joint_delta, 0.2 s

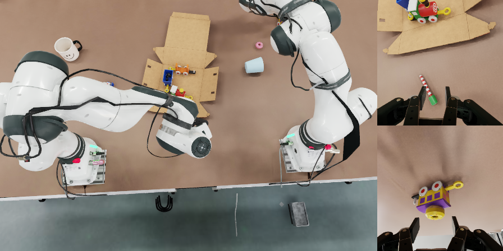R joints 32 57 -29 -72 -17 106 -60, 685 -538 97, -14 -70 -70, 98 -18 -1, 60. L joints -89 17 -6 -128 29 125 -96, 44 54 92, 39 22 -89, -28 -90 -35, 38. Camera -255 16 1139, 31 0 -95, -6 -100 -1

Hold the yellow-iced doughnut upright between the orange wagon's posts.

R502491500489501503502501 L498498502497504501495499
